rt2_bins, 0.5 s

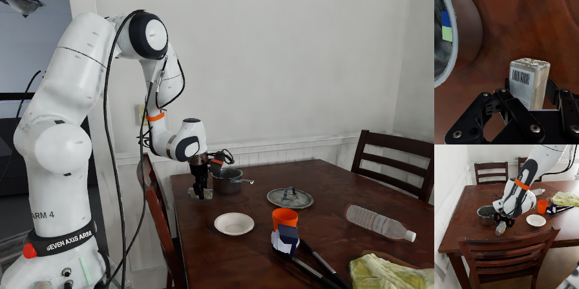R 542 127 38, 22 9 -97, -83 -51 -23, 55. Camera -110 -617 494, 69 69 -23, 70 -71 -3

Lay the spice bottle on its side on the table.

0 128 128 118 128 128 128 211
